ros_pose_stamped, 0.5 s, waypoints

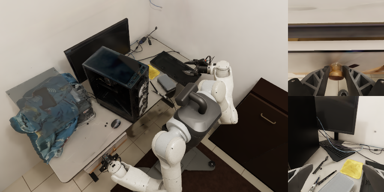R 259 -400 259, 90 37 -23, 38 -92 0, 82. L 336 395 -67, 70 -6 -71, -9 -100 -1, 22. Camera -70 463 1194, 35 -43 -83, -77 -64 1
right_pose: {position: {x: 0.2592, y: -0.4004, z: 0.2591}, orientation: {x: -0.769, y: -0.154, z: -0.608, w: 0.122}}
right_gripper: {position: 0.0824}
left_pose: {position: {x: 0.3362, y: 0.3947, z: -0.0671}, orientation: {x: 0.923, y: -0.044, z: 0.381, w: 0.015}}
left_gripper: {position: 0.0218}

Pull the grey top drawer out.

left_pose: {position: {x: 0.2939, y: 0.3984, z: -0.0771}, orientation: {x: 0.932, y: -0.039, z: 0.360, w: 0.013}}
left_gripper: {position: 0.0108}
